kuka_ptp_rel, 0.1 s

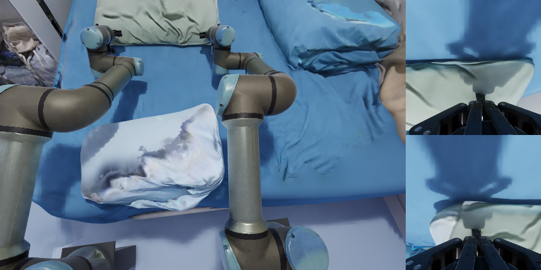R joints 86 -21 50 -175 -82 -5, 1023 -210 65, 82 9 -57, -10 99 0, 0. L joints 79 -17 44 -175 -82 -5, 1045 288 66, 85 0 -53, 0 100 0, 0. Camera 84 -18 759, 43 -12 -89, -12 -99 7

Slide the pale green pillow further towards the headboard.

R: PTP_REL {A1 -0.07, A2 0.11, A3 0.01, A4 -0.05, A5 0.04, A6 -0.04}
R: GRIP(0.4)
